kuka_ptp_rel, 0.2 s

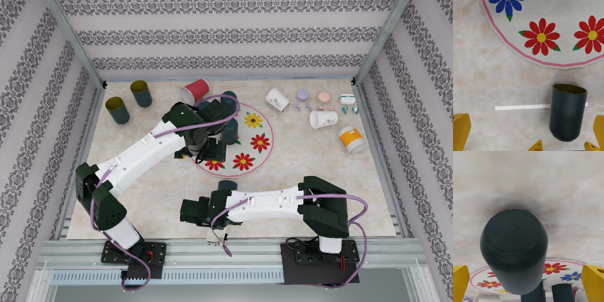R joints 80 106 75 -55 26 -91, 126 27 79, 44 -1 -90, 13 99 6, 87. L joints -44 95 95 -79 -10 -42, 252 82 210, 25 0 -97, -7 -100 -1, 92. Camera -162 -1 955, 50 1 -87, 0 -100 -1

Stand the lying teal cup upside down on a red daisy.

R: PTP_REL {A1 0.10, A2 0.05, A3 0.02, A4 0.04, A5 -0.01, A6 0.01}
R: GRIP(86.8)
L: PTP_REL {A1 -0.16, A2 -0.07, A3 -0.14, A4 0.14, A5 -0.24, A6 -0.15}
L: GRIP(92.9)
